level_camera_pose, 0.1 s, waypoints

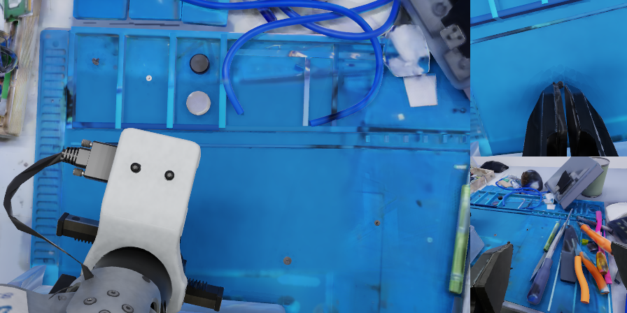R 208 363 -190, -24 28 93, 97 4 24, 80. L -63 471 -39, 5 94 32, 98 2 -22, 4. Camera 497, -2 100 1, 100 2 0
R552591203476528593597504524080 L484618240505594532598502478004

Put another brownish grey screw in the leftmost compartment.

L483616246508594533597500477000
